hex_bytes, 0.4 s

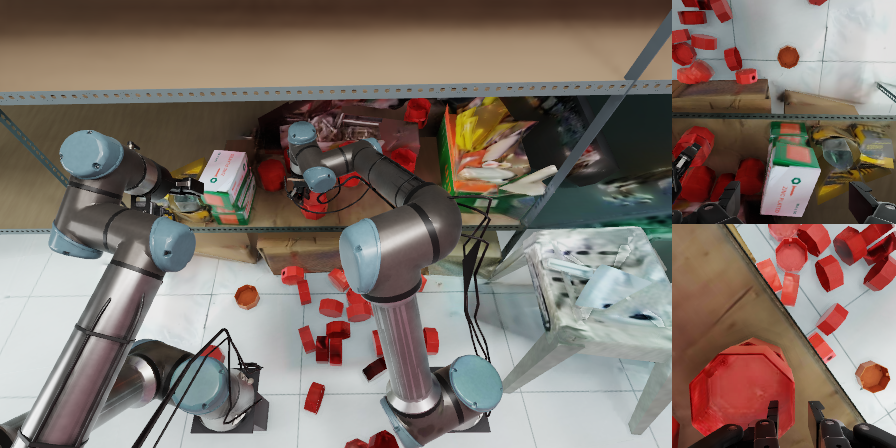R -135 947 761, -9 99 6, -59 -1 -81, 27. L -386 644 539, -1 88 48, -100 -1 -1, 87. Camera 1424, -2 82 57, 100 3 0

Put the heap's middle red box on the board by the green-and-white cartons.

8AF8607F180B80285DB2880080080080080080000F
